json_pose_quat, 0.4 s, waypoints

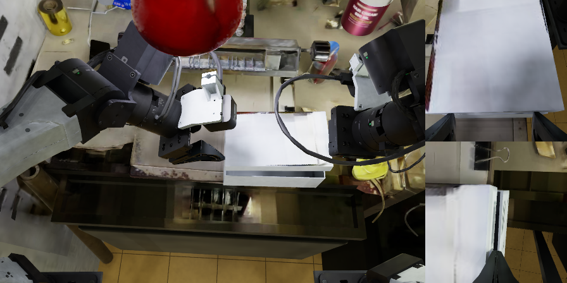R 221 -199 208, 24 21 -95, 2 -98 -21, 0. L 231 -14 198, -4 -75 -66, -100 4 1, 60. Camera 3 1 705, 40 -1 -91, -1 -100 1
{"right": {"position": [0.221, -0.199, 0.208], "rotation": [0.108, -0.987, 0.001, -0.122], "gripper": 0.000}, "left": {"position": [0.231, -0.014, 0.198], "rotation": [0.300, 0.633, -0.657, 0.279], "gripper": 0.060}}

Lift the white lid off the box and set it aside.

{"right": {"position": [0.221, -0.180, 0.212], "rotation": [0.131, -0.984, -0.007, -0.124]}, "left": {"position": [0.228, -0.010, 0.209], "rotation": [0.228, 0.576, -0.696, 0.364]}}
